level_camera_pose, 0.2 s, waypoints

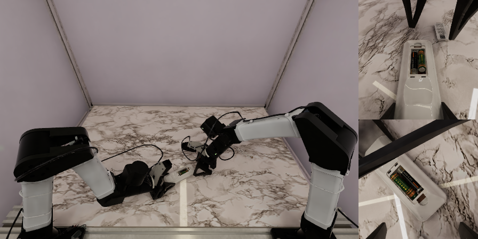R 87 603 416, -51 86 -5, 22 19 96, 81. L -29 630 370, 76 47 45, 52 -2 -86, 51. Camera 644, 1 64 77, 100 -2 0
R522651354449586495522519596081 L493658343576547545552498414051

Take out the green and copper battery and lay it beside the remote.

R517643355436576485491512599082 L492659343574551545552499415009
